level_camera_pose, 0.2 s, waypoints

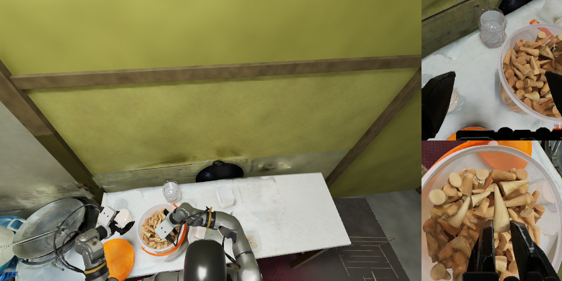R -200 911 295, -60 79 -11, -66 -42 62, 15. L -345 843 313, 41 58 71, 88 -3 -48, 82. Camera 1132, 1 75 66, 100 -1 0
R450728324440579489434458562015 L414711328541558571588497452082

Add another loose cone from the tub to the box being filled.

R463724324441580488438465571000
